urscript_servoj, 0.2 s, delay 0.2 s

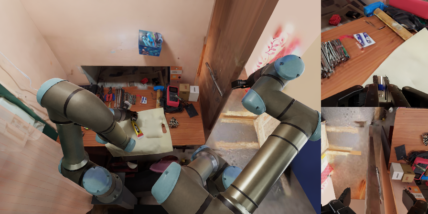R joints 45 -128 112 -96 -71 -41, 371 -366 504, 48 -1 -88, -1 100 -2, 87. L joints 63 -68 149 -210 -96 188, 457 197 119, 51 -38 -78, -60 -80 0, 11. Camera -164 17 1155, 55 1 -84, 0 -100 -1
servoj([0.7912, -2.2315, 1.9501, -1.6790, -1.2415, -0.7165]) # right
rq_move(1) # right
servoj([1.1028, -1.1902, 2.6073, -3.6700, -1.6718, 3.2852]) # left
rq_move(222) # left

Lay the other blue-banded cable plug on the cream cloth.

rq_move(0) # right
servoj([1.1040, -1.1112, 2.6072, -3.7472, -1.6716, 3.2843]) # left
rq_move(245) # left
